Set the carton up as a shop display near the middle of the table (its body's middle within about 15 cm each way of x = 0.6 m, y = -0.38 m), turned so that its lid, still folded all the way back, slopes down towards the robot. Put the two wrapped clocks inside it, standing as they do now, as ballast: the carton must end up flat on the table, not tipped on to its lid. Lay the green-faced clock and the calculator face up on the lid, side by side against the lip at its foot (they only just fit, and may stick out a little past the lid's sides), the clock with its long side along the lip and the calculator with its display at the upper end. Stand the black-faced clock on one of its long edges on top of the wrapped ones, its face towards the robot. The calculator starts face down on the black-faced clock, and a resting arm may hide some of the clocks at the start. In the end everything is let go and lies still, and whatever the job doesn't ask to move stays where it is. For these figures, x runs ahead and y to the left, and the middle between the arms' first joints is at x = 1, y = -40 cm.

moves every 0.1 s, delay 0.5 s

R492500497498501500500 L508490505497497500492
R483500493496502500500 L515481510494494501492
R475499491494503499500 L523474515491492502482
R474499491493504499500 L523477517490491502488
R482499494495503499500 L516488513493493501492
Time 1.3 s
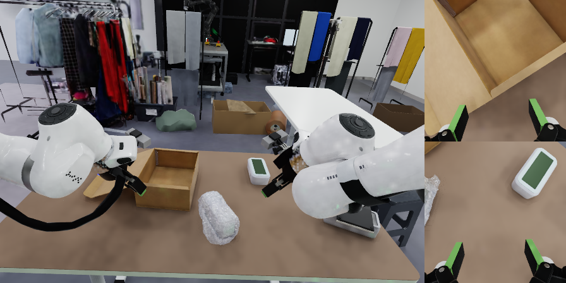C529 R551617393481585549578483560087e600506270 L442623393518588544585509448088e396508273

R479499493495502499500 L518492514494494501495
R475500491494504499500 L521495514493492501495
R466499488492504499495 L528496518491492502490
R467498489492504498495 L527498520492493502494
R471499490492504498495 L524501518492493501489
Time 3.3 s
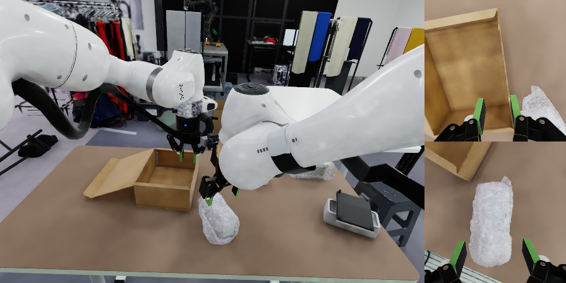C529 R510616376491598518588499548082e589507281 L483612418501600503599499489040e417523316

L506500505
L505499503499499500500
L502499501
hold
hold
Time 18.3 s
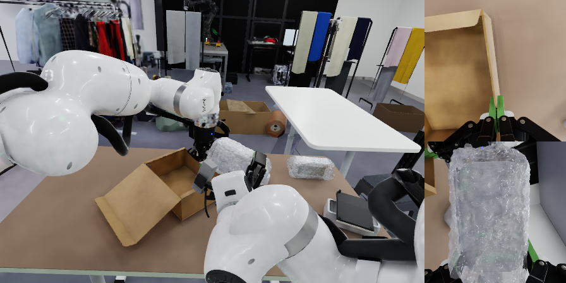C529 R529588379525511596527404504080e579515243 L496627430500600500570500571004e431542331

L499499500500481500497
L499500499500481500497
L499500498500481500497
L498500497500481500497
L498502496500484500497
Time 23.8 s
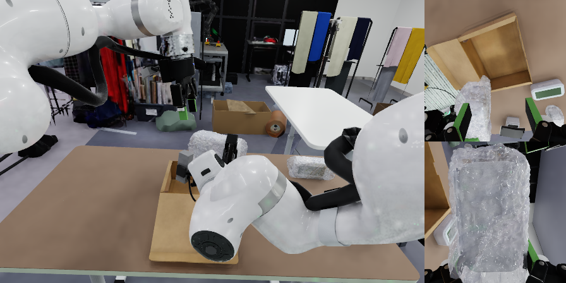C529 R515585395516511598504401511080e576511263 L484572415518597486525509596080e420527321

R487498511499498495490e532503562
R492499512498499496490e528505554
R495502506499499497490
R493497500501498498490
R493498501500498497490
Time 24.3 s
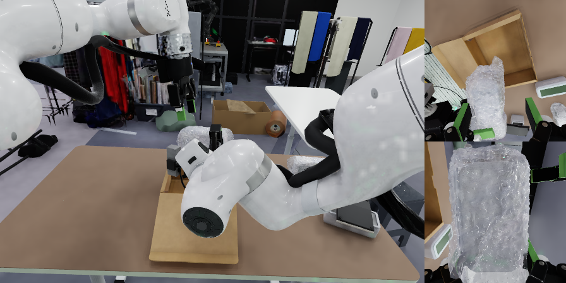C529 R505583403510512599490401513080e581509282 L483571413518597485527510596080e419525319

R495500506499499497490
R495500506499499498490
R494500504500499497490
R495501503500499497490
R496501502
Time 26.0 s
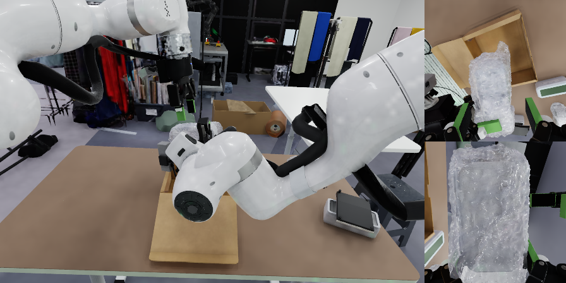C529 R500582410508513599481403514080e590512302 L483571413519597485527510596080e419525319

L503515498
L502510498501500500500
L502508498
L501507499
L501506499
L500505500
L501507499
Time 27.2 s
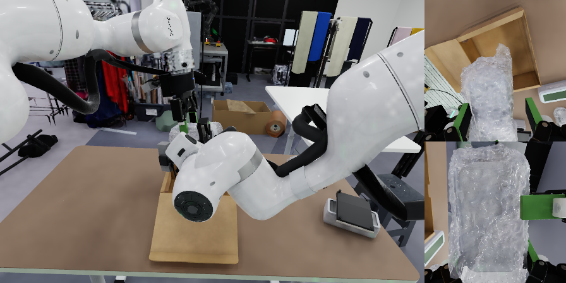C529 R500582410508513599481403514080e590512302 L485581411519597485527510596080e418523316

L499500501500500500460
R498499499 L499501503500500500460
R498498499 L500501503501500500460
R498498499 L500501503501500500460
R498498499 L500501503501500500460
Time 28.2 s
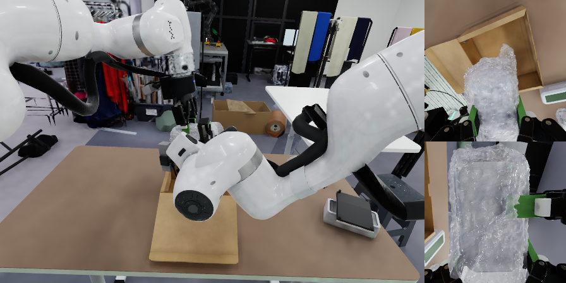C529 R501582410508513599481403515080e590512302 L485582410519597485528510596051e418522315

L500502504
L500501504
L500501503
L500502503
L500502503
L500502503
L500501503
R499499499500499500514 L500501503
R499499499500499500508 L500501503
R499499499500499500508 L500502503
L500502503
R502501502
R502501502
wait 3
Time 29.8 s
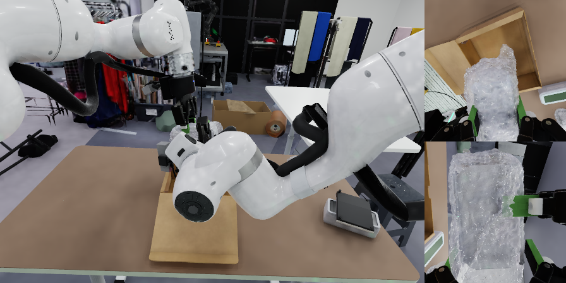C529 R500582409507513599481403514088e589512301 L485583411519597486527509596051e418522315

hold
hold
R499499490
R499497480
R500496468
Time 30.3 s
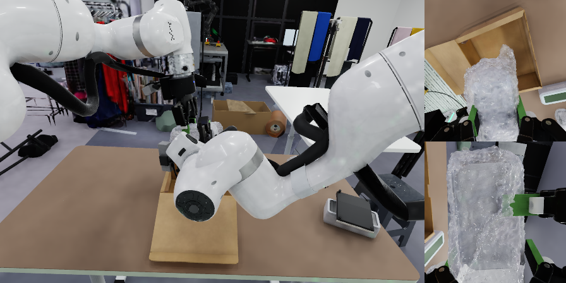C529 R500582410507513599481403514088e589512301 L485583411519597486528509596051e418523315

R500495463
R509498478e462501412 L501509503501497503490
R523495496e466504413 L502518506502494505490
R535503508e445505382 L505529509504491507490
R539511497e435509370 L504532510505489507490
R549508495e439513368 L503533510506489508490
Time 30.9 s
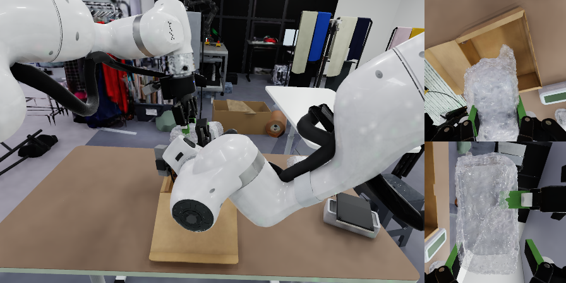C529 R499581401507513599481403514088e587509292 L485583411519597486528509596051e418523315

R559504501e441516365 L503533509506490508490
R563503502498501499500e438518365 L503534508505492507490
R562503502497501499500e430521365 L502534507504493505490
R553507507493501500500e421521377 L500534504502496503490
R538510512490500502500e408520394 L499534502
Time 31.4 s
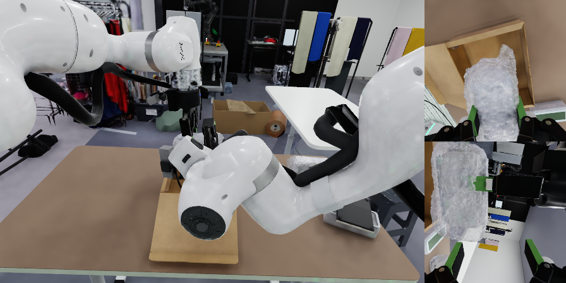C529 R504577398507513599482403514088e594508287 L486594415509599493512506599051e421524316

R522514516488501502500e395518414 L500534500
R525517518487502502500e392515426 L500534501
R527516518486501502500e396513435 L500531500
R527515518486501502500e399511446 L500529500
R526515517486502502500e403508457 L500521499
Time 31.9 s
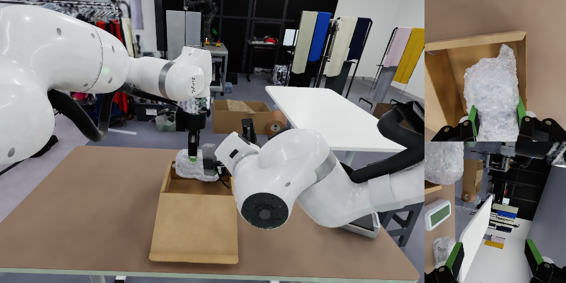C529 R529579400508520598483404521088e607506276 L487612418500600500500500600051e426527317

R525515518486502502500e408507468 L500516499
R525517518485501502500e415505477 L501506500500500499514
R526516518486501502500e425504485 L500503500500500499508
R525515517486502503500e434503491 L500489500500500500508
R525516517486502503500e444502498 L500475500
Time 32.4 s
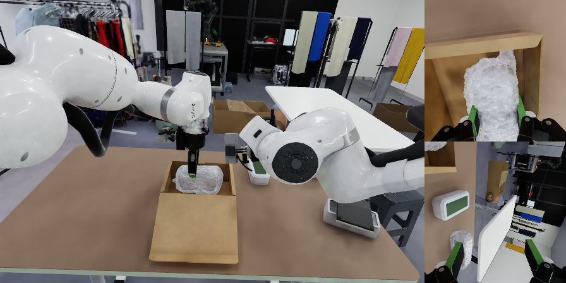C529 R543586409509542590487411543088e607506274 L487628418499600500500500600051e427529319

R522514516487501502500e451502500 L500462499
R520513514489501502500e458502502 L499463498
R515511511490501502500e463501501 L499471498
R519513513489501502500e469502506 L499472499
R523514516487501502500e473502512 L499470499
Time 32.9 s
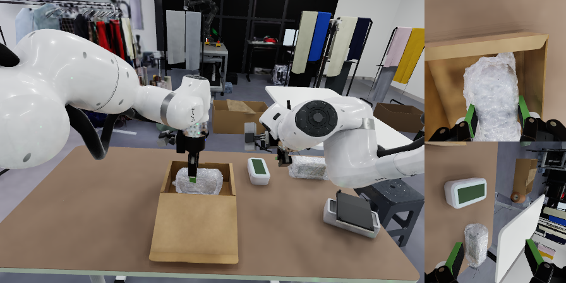C529 R557592418510563577492423563088e604506278 L487628418500600500500500600059e427529320

R526516518486502502495e477503517 L499481499
R525515518486502502495e482504521 L499495499
R525514518486502502500e487505524 L500506499
R525514518486501503500e493507527 L500503500
R525514518486501503500
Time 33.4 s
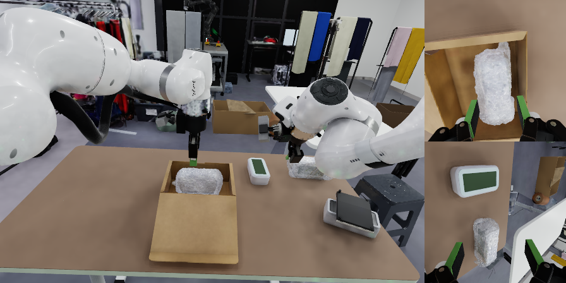C529 R568598425509577564496436577088e601507284 L488610418500600500500500600059e426527317

R525515518486501503500
R526515518486502503500e509513536
R525514519486502503500e515515539
R525514519486502502500e521518540
R522513518487501502500e526520539
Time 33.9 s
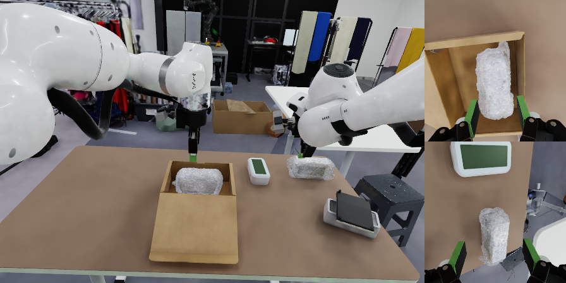C529 R584605434507591541501459591082e597510297 L487607418500600500500500600059e425526317

R513509511491501502500e528514526
R510507509493501502500e531512522
R510507506493501502500e534512520
R516509509491501504500e536516525
R520510510491501506500e539519527
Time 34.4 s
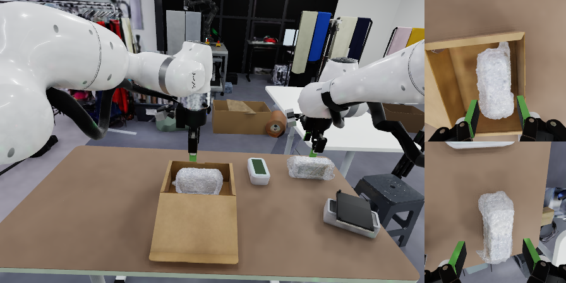C529 R598611443504598519505481598082e595516312 L487607418500600500500500600059e425526317

R520509509490501507500e540518527
R522510511489501507500e541522531
R524511513488501507500e542525535
R527511515487501507500e543528538
R529512516486501507500e544532542
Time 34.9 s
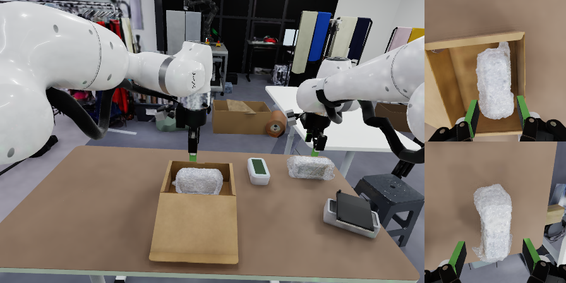C529 R600613445507599514506485599082e594520318 L487607418500600500500500600059e425526317

R531511518486501508500e545534544
R531510517486501510500e547535543
R532509516486501510500e548534542
R531510516485501510500e547534543
R531511517486501510500e547534543
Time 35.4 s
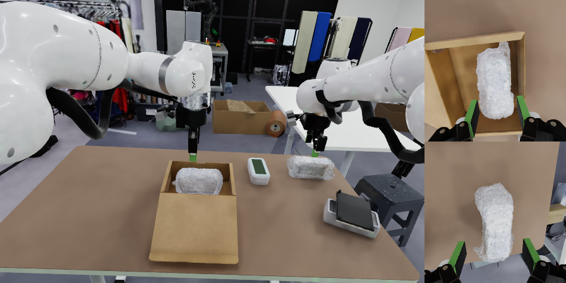C529 R600614445508599513506487599082e594520319 L487607418500600500500500600059e425526317

R531511517486501510500e547534543
R531511517486501510500e547534543
R531511517486501510500e547534543
R531511517486501510500e547534543
R531511517486501510500e547534543
R531511517486501510500e547534543
R531510517486501510500e547534543
R531510517486501510500e547534543
R531510517486501510500e547534543
R531510517486501510500e547534543
R531510517486501510500e547534543
R531510517486501510500e547534543
R531510517486501510500e547534543
R531510517486501510500e547534543
R531510517486501510500e547534543
R531510517486501510500e547534543
R531510517486501510500e547534543
R531510517486501510500e547534543
R531510517486501510500e547534543
R531510517486501510500e547534543
R531510517486501510500e547534543
R531510517486501510500e547534543
R504506503497500499500
R508512505493501497500
R512519509491501497500
R511521510492501497500
R509522506494501498500e483522520
R506523503496501499500e480518514
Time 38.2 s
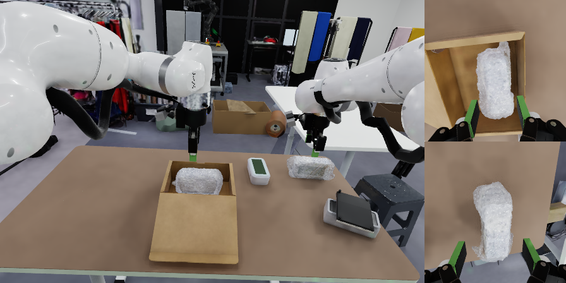C529 R600614445510599512506487599082e593522321 L487607418500600500500500600059e425526317

R502521502
R503521500
R506516500
R501513499e486506501
R499507500500499501460e485505501
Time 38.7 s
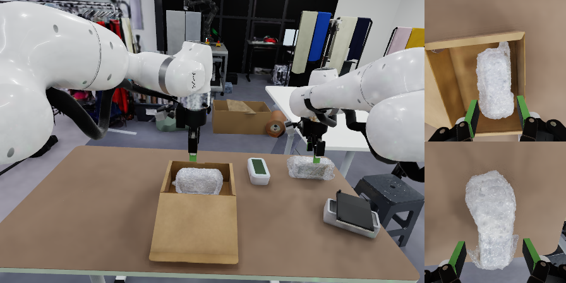C529 R606625448515599499508500600082e590531331 L487607418500600500500500600059e425526317

R499502500501499500460
R500499500500500500460
R503498499500500501460
R500499499500500501460
R499500500500500500460
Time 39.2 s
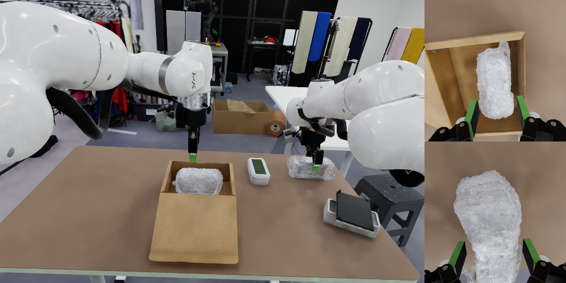C529 R607634448515599498508501600081e585535334 L487607418500600500500500600059e425526317

R499500500500500500460
R499500500500500500460
R500500500500500500460
hold
hold
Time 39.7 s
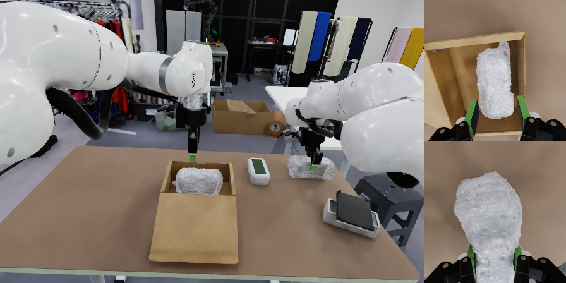C529 R607634448515599499508500600048e583536334 L487607418500600500500500600059e425526317

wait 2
R500487500
R500474500
R500457499
R501452498e492494492
R501459499e489498495
R499466501
R501484501
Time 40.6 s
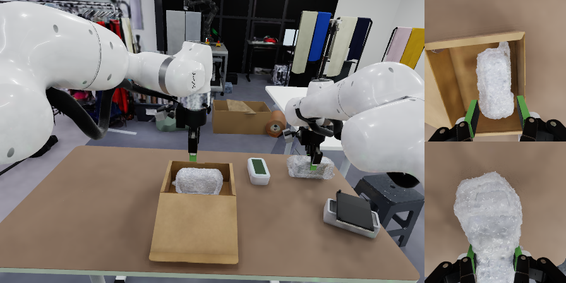C529 R607632449515599499507500600048e583536333 L487607418500600500500500600059e425526317

R505494500
R502501499
hold
hold
hold
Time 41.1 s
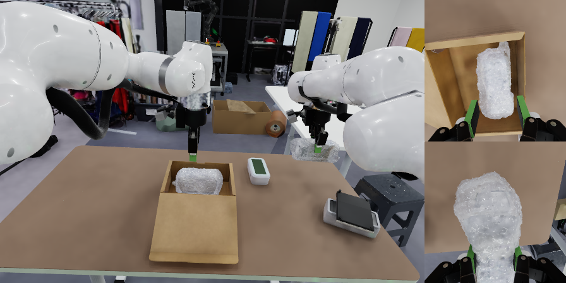C529 R606612449514599499507500600048e581533330 L487607418500600500500500600059e425526317

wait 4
R492496497 L493499497500505500500
R484492493 L486497493500510500500
R474487488 L476494489501514500500
R472485486 L473493487502517501500
R483491491 L482496490501511501500
R483491492 L483497491501511501500
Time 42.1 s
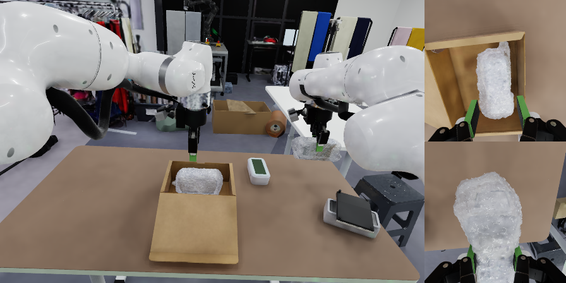C529 R606611448515599499507500600048e581532330 L487607418500600500502500600059e425526316

R479491490500499500490 L479496490501517501500
R480491491e491495490 L481496492501511500500
R479491490e491495489 L480494490501510500500
R479494490 L480496490500516501500
R467493486 L472495486501519501500
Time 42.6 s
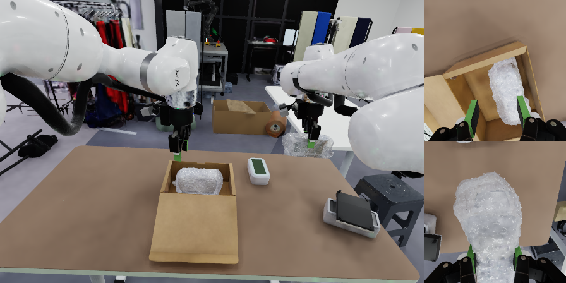C529 R595605444515599499507500600048e579528324 L477605413499600501525499597059e418519309

R465494484 L468491486501519500500
R470499485 L471493485501519501500
R470501486500499500490 L472494486501518501500
R481500492 L483497493501510501500
R481500491 L482496492501511500495
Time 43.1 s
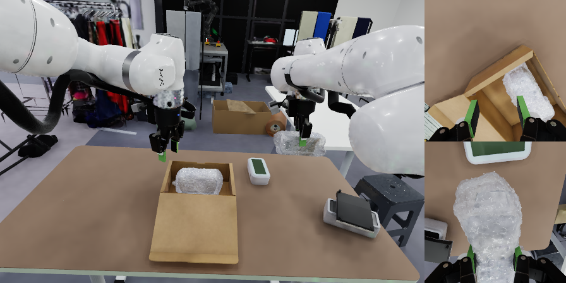C529 R583601439515599499506500600048e576526320 L466602407499600502551499586059e412515302

R477501490 L479496490501516501495
R478501491e491499492 L482496492501510500500
R477500491e490500492 L480494491501511500500
R478501490 L480496491501517501500
R479501491 L482497492501510501500
